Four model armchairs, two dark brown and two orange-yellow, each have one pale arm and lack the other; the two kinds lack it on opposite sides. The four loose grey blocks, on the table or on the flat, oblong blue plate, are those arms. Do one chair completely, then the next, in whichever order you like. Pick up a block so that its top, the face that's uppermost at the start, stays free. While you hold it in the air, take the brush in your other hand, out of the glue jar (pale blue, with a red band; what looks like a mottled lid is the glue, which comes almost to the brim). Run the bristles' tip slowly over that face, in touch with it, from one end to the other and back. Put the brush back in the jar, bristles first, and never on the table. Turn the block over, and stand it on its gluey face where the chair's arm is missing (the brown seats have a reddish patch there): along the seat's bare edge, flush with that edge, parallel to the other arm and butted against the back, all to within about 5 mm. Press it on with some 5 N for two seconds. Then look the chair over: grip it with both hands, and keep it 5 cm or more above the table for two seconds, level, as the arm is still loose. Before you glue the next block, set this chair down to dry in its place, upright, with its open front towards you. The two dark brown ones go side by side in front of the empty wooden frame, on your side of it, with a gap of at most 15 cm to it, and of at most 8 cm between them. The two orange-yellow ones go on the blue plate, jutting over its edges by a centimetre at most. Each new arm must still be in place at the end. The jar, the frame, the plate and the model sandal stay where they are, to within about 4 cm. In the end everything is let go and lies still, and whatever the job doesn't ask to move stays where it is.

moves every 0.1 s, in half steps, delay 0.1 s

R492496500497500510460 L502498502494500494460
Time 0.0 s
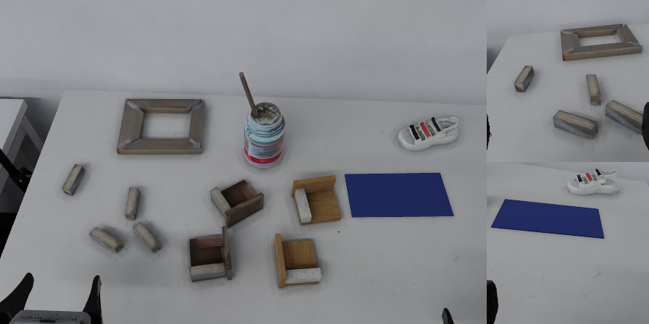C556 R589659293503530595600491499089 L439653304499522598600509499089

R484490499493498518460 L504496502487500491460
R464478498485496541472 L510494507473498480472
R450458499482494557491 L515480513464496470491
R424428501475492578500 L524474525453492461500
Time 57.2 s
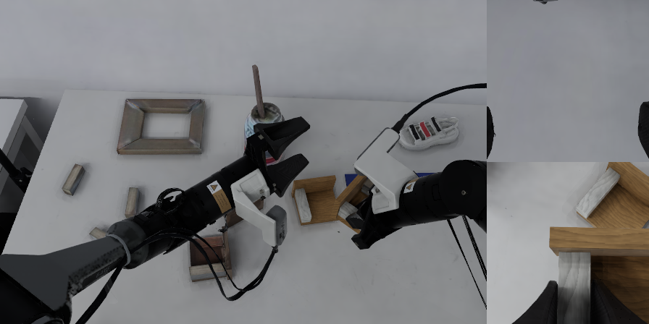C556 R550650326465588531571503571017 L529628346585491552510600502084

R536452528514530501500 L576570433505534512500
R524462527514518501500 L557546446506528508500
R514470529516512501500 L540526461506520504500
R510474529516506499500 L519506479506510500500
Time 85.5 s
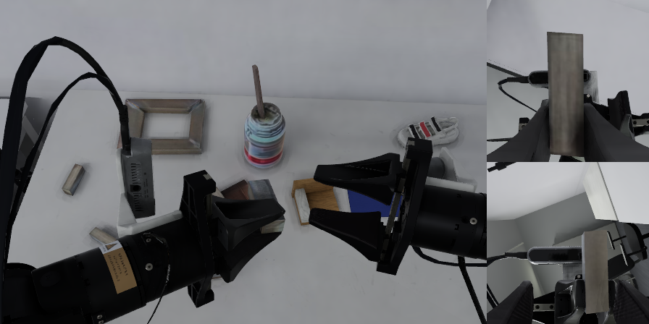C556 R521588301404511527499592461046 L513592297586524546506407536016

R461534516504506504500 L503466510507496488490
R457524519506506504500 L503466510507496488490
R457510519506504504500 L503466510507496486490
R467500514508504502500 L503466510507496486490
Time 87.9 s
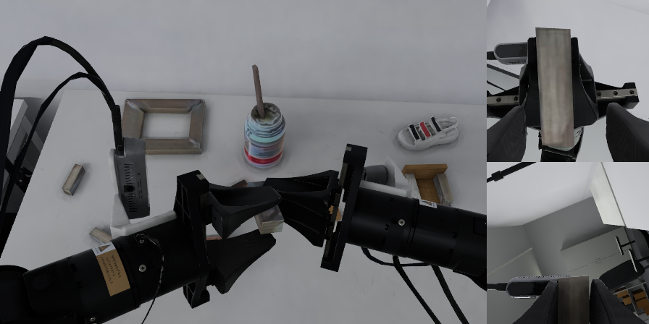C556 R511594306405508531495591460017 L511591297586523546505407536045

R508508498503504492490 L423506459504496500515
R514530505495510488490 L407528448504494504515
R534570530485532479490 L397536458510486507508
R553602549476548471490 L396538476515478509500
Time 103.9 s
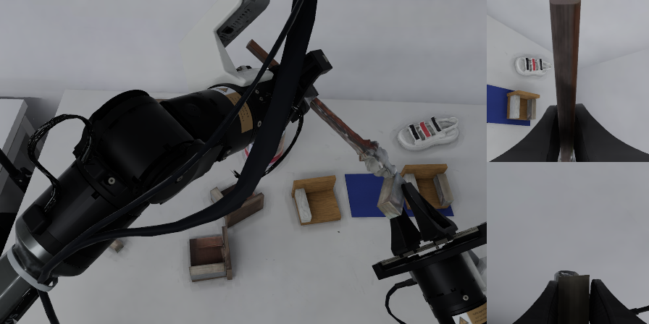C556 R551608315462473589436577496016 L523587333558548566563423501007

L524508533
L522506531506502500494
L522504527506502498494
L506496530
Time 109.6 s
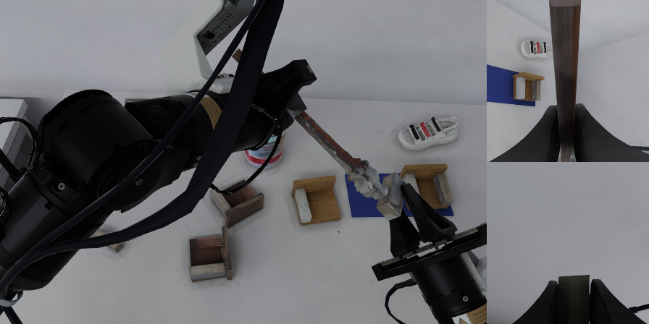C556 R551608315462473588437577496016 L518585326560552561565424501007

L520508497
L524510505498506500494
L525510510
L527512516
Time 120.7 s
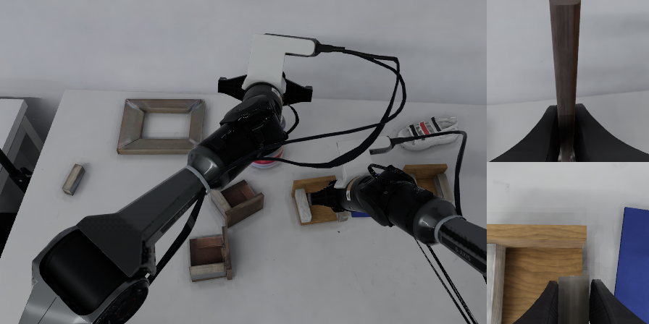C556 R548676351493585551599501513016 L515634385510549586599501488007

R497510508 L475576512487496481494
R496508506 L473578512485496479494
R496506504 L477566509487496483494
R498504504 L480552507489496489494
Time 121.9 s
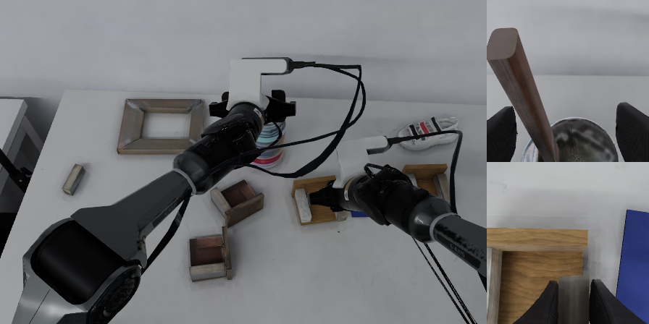C556 R548677352493586551599500513016 L513648387518553583598485488059

R496504502 L486520501494494500500
R496504502 L486520501494494500500
R498504502 L486518501494496500500
R498504502 L488516501494496502500
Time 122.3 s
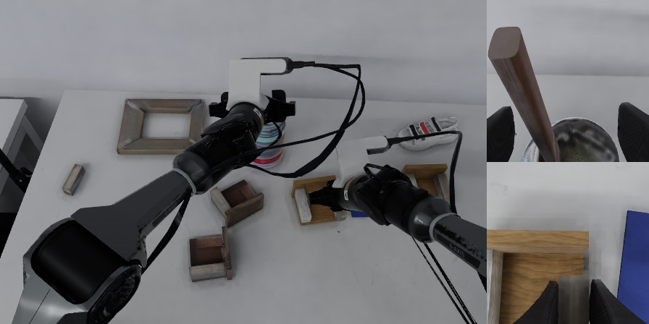C556 R548677352493585552599501513016 L512649387518553583598485489059

L490512499
L493504490
L493496484
L488488469
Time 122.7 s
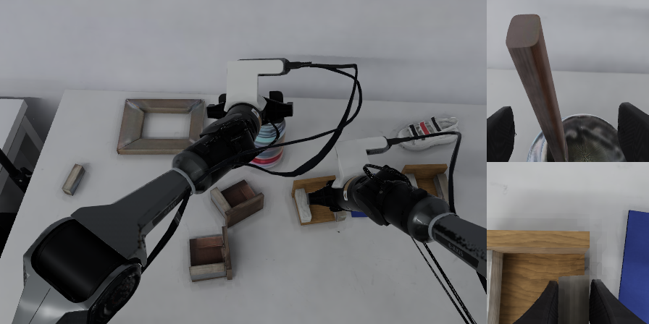C556 R548678352493585551599501513016 L511650387516555582598485490059

L483478455498498502500
L485466449
L491462446
L495468456
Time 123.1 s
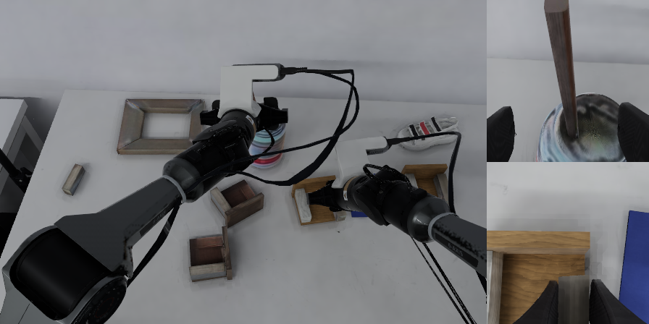C556 R548678352493585552599501513016 L508647380516556582599486491059

L496478468
L497488480
L497496488
L500500492
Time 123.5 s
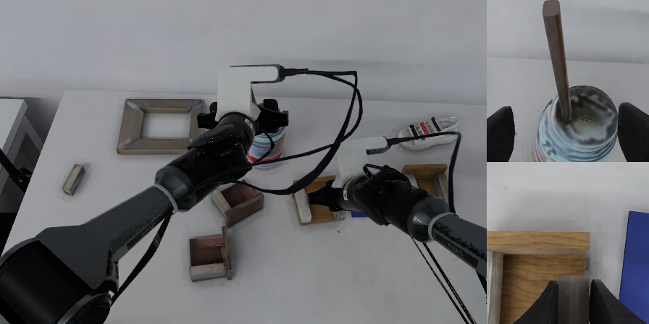C556 R548678353493585552599501513016 L508644377516555582598485491059

L500500494
L500500494
L500500494
L500500494
L500500494
L500500494
L498500494
L498498496
L498498496
L500498496
hold
L500498496
L498498496
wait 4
R500500504
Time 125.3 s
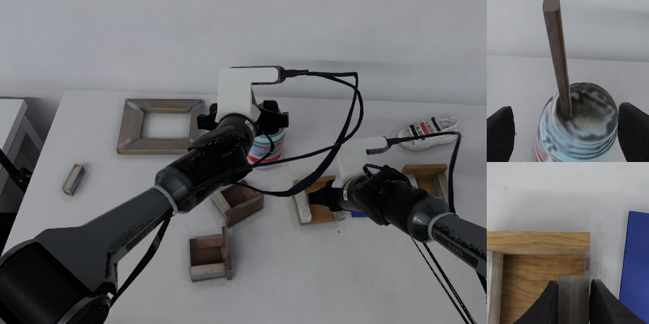C556 R548678353493585552599501513016 L508644376515555582599486491059

R500502508
R499506514502500502490
R499510518
R499512516
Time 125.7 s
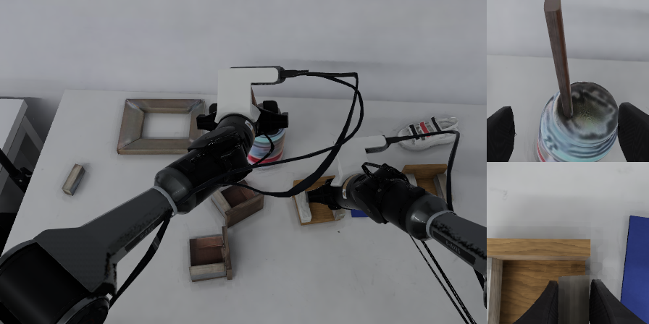C556 R548678354493585552599501513016 L508643376515555582599486491059

R499510514
R501508510
R500504508
R502508500498502500490
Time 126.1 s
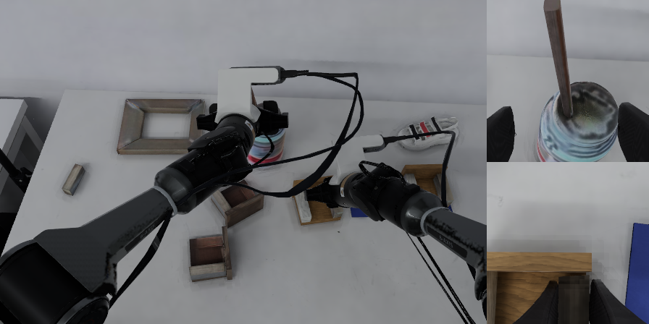C556 R547681356492585552599502512016 L508643376515555582599486491059

R506514496496502498490
R507518490494502496490
R509524485492502497490
R509522487494502496490
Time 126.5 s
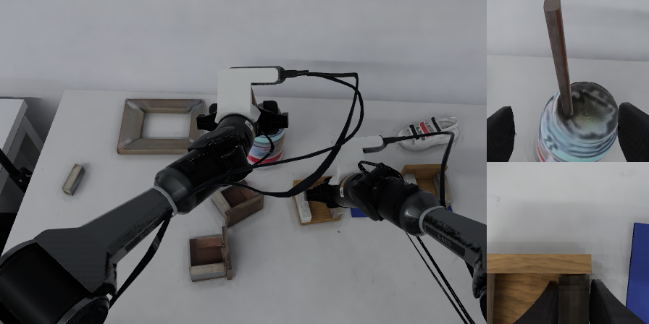C556 R547681356492585552599502512016 L508643376515555582599486491059

R509522487494502496490
R509522487494502496490
R509522485494500494490
R509522485492500495490
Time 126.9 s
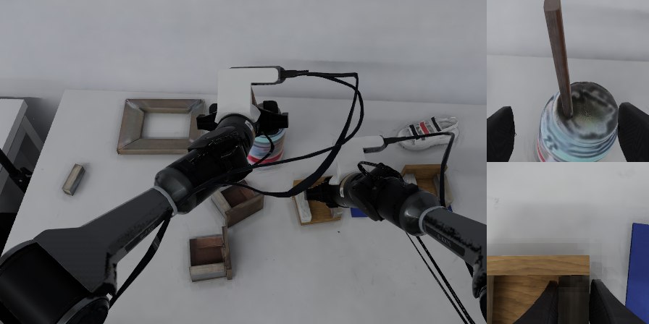C556 R548681356493585552599502511016 L508644376515555582599486491059

R509522485492500495490
R509522485492500495490
R509522485492500497490
R507522486492500497490
R507522486492500497490
R507522486492500497490
R509522485492500497490
R509520485492500497490
R507522486492500497490
R507522486492500495490
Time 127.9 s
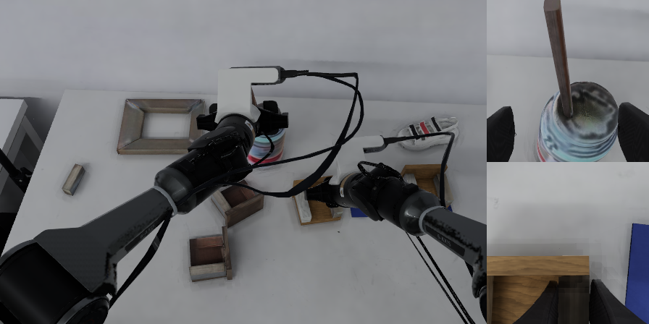C556 R548681356493585552599502511016 L508644376515555582599486491059

R509522485492500497490
R509522485492500497490
R507522486494500494490
R507522486494500496490
R507522486492500497490
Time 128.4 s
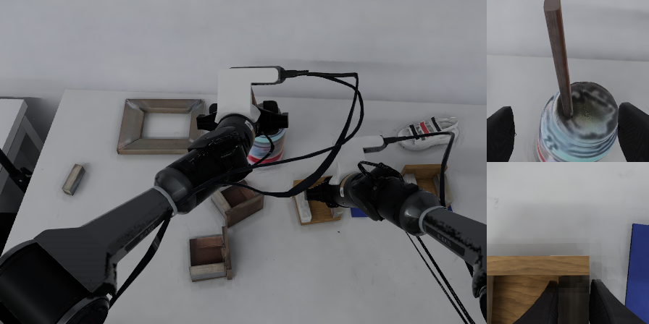C556 R548681356493585552599501511016 L508644376515555582599486491059

R507522486492500497490
R509522485492500497490
R509522485492500497490
R507522486492500497490
R507522486492500497490
R509522485492500497490
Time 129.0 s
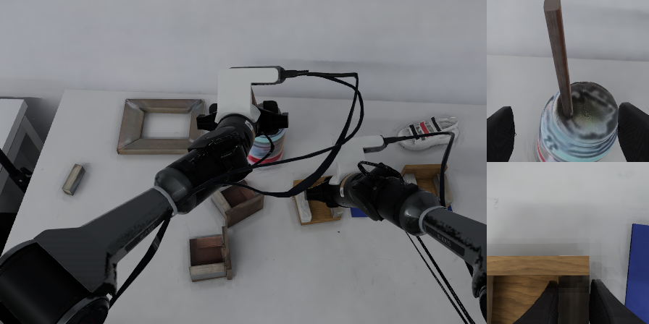C556 R548681356493585552599502511016 L508644376515555582599486491059

R509522485492500497490
R507522486492500497490
R509522485492502497490
R507522486492502497490
R507522486492502497490
R507522486492500497490
R507522486492500497490
R509522485492500497490
R509522485492502497490
R507522486494502496490
R507522486492502497490
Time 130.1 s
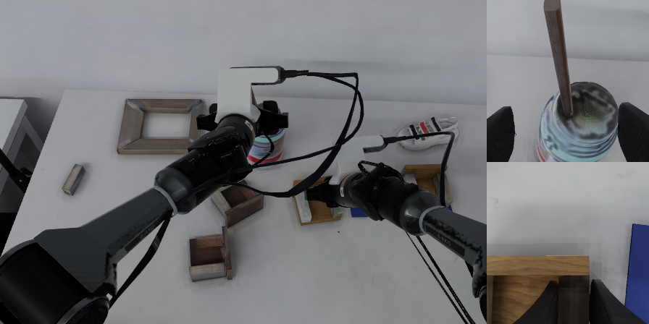C556 R548681356493585552599502511016 L508644376515555582599486491059

R507522486492500497490
R507522484492500495490
R507522484492500497490
R507522486492500497490
R507522486492500495490
R507522484492500497490
R507522484492500497490
R507522486492500497490
R507522486492500497490
R507522484492500497490
R507522484492500497490
R507522486492500497490
R507522486492500497490
R507522484492500497490
R507522484492500497490
R507522484492500497490
R507522484492500497490
R509522483492500497490
R507520486494500496490
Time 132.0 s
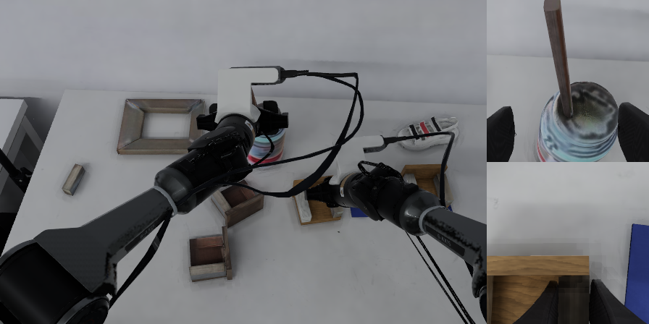C556 R548681356493585552599502511016 L508643376515555582599486491059

R507522486494500496490
R507522486494502496490
R507522484494500496490
R507522484494500496490
R507520486494500496490
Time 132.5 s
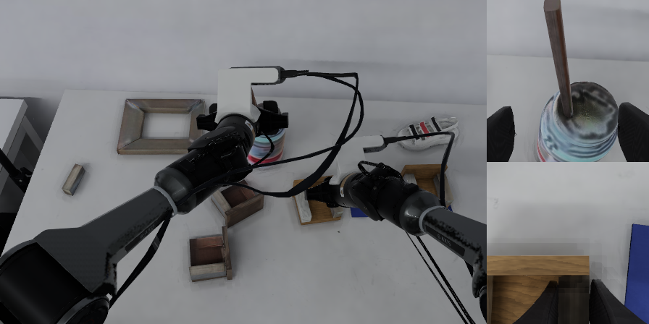C556 R548681356493585552599502511016 L508643376515555582599486491059

R507520486494500496490
R507520486494500496490
R507522486494500496490
R507522486494500496490
R507520486494500496490
R507520486494500496490
R507518486494500496490
R507518486494500496490
R507518486494500496490
R507518488494500496490
R507518488494502496490
R507518488494502496490
R507518488494500496490
R507518486494500496490
R507518488494500496490
R507518488494502496490
R507518488494502496490
R507518488494500496490
R507518488494500496490
R507518488494500496490
R507518488494502496490
R507518488494502496490
R507518488494500496490
R507518488494500496490
R507518488494500496490
R507518488494502496490
R507518488494502496490
R507518488494500496490
R507518488494500496490
R502508492496500498490
R498498498500500500490
R498500498500498500521 L511494487499504490525
R498500496500500500521 L522490473497508480525
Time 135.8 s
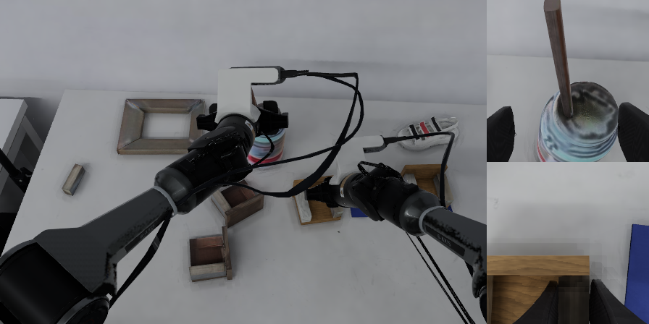C556 R548681356493585552599502511018 L508644376515556582599486491065

R498500498500500500516 L541472443493514456513
R496490502 L557458416488518435500
R494476502 L561432390486520411500
R494464500506498502500 L560412374486518397500
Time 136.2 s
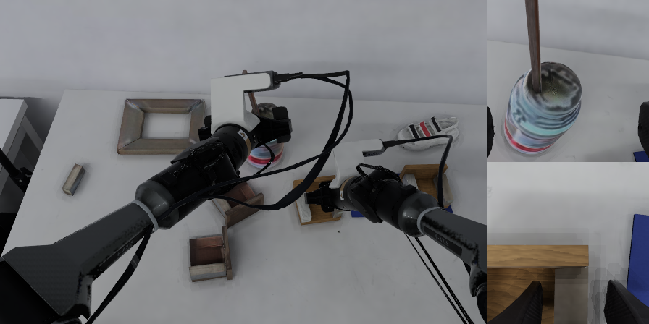C556 R548683355494586550599501511036 L513638364535553577590459486084

R490450493506498504500 L542394373485514389500
R483438485506496508500 L526384376487512387500
R454424469509492519500 L495380386489508384500
R429418458514488531500 L471378396491502384500
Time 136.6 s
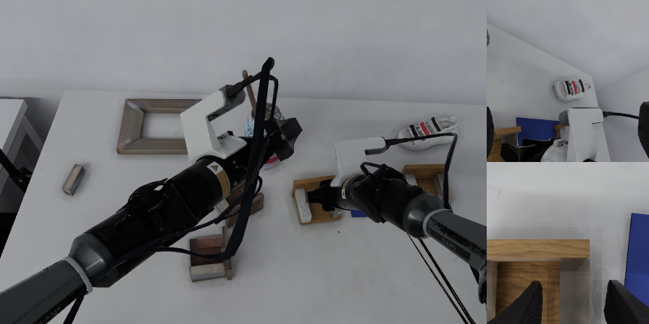C556 R547678353491586551599504512036 L516622342563529572554417487084

R408408446521488547505 L449390415493496394500
R392400439528490558505 L438402434496494404500
R412402443536498558500 L443428459499492426500
R435406452539508554500 L456448477501492444500
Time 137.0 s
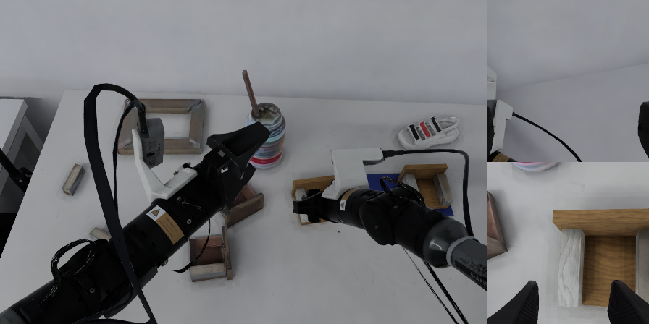C556 R535669343470578555596524517040 L508608329568502573513401491084

R465440478538514536500 L476468495500494466500
R488466501531516518500 L491482509501496480500
R505494514532522504500 L501490516501496488500
R518530525539524484500 L503494518501496490500
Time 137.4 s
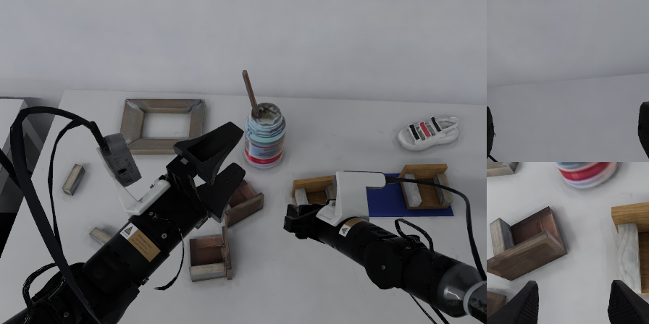C556 R529664337462562569591537516040 L504604325566493574498400492084

R524560533546524467500 L503494518501496490500
R528568528547518457500 L503496518503498490500
R527556522547514455500 L503494516503498490500
R523528517540510465500 L503496518501496490500
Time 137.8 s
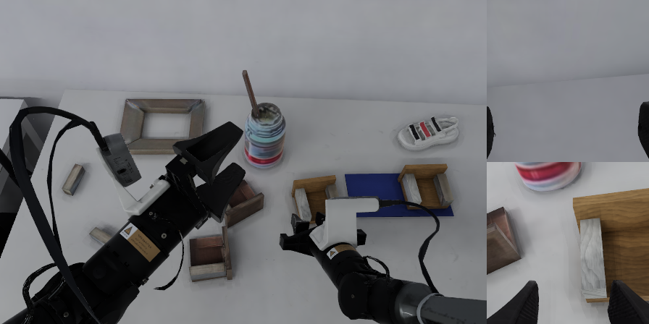C556 R533678339482553583598514513040 L504604325567492574497400492084

R515508513532506474500 L505496518502496492500
R507488512523504487500 L503494518503496492500
R501480512518502495500 L503494518502496492500
R499476510514502499500 L503494518502496492500
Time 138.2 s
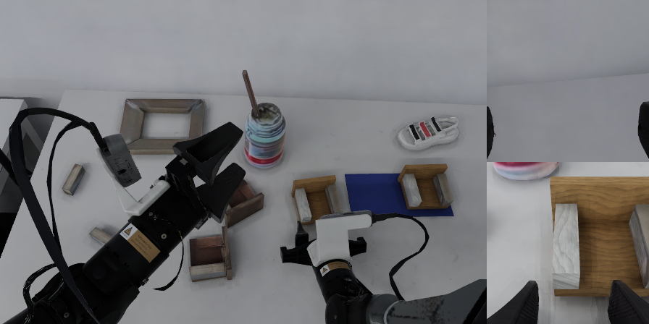C556 R536682339489547587599502512040 L504604325566492574497400492084

R499476510512500499500 L503494518502496492500
R497478510512500499500 L505496518502498492500
R499478510512500499500 L505496518502498492500
R497478510512500499500 L505496518502498492500
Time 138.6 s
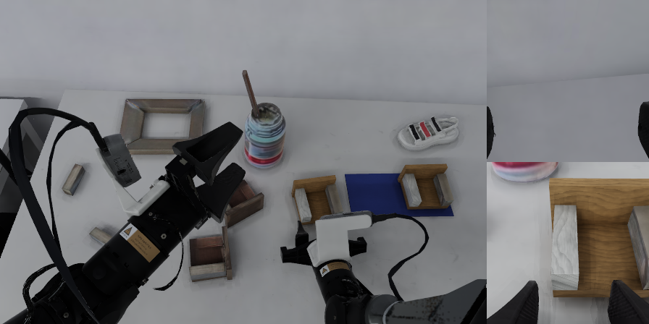C556 R536682339489547588599501512040 L504604325566492574497400492084

R497476510512500499500 L503496518502496492500
R497476510512500501500 L503496518502496492500
R497476510512500501500 L503496520502496492500
R497476510512502501500 L503496520502496492500
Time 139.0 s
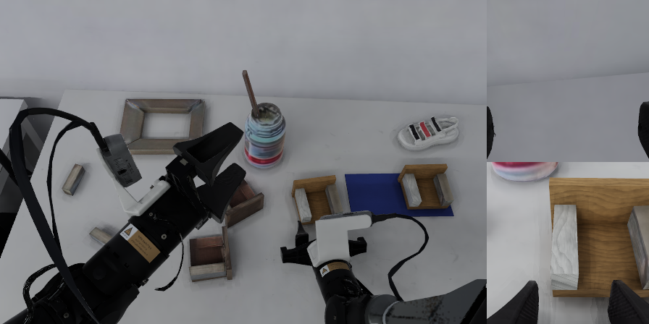C556 R536682339489547588599501512040 L504604325567492574497400492084

R497476510512500501500 L503496520502496492500
R497476510512500501500 L503496520502496492500
R497476510512500501500 L503496518502496492500
R497476510512500501500 L503496520502496492500
R497476510512500501500 L503496518502496492500
R497476510512500501500 L505498516502498494500
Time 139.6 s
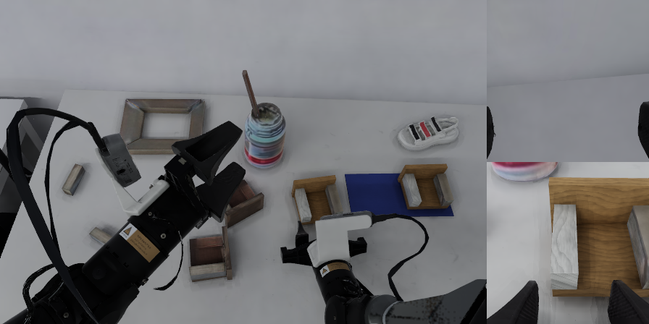C556 R536682339490546588599501511040 L504603325566491574496400492084

R497480508510500501500 L505498516502498494500
R496486506 L505500516502498494500
R496492502 L505500516502498494500
R496494502 L505500516502498494500
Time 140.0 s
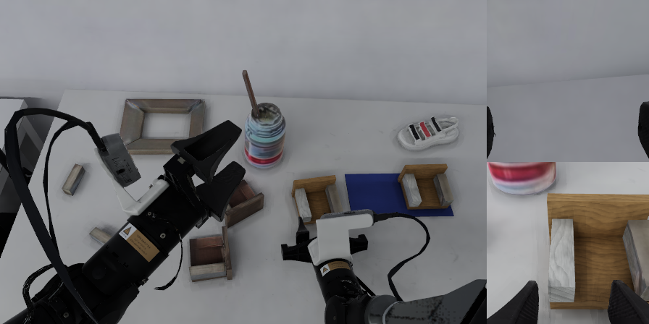C556 R536680340490543590599500511040 L504603325566491574495400491084

R496496502 L505502516
R496496502 L505502516
R496496502 L507502516
R496496502 L507504516
R491496513 L507502516
R485496521502498504500 L505502516
R481496541502498506500 L505504516
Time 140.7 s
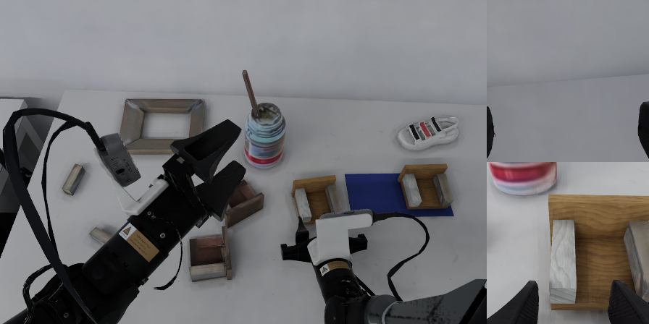C556 R535680341489542590599500512040 L504602325566490574495401491084

R479496555502498506500 L505504516
R483502557502498506500 L507502516
R487506555 L507502516
R491504543 L507504516
